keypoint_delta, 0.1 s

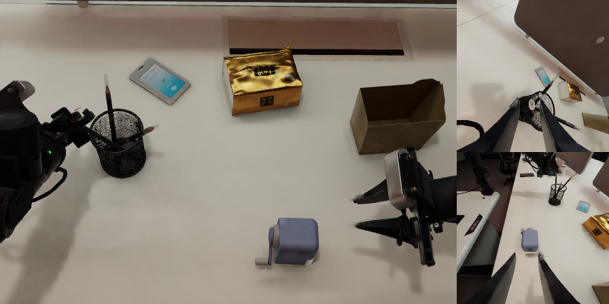R 219 703 307, -86 50 2, 3 2 100, 33. L -228 722 464, 12 51 85, 80 -56 22, 34. Camera 866, 3 87 50, 100 -3 0

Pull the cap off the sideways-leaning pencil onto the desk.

R500500500500500495500500504 L499497502472515495526477511
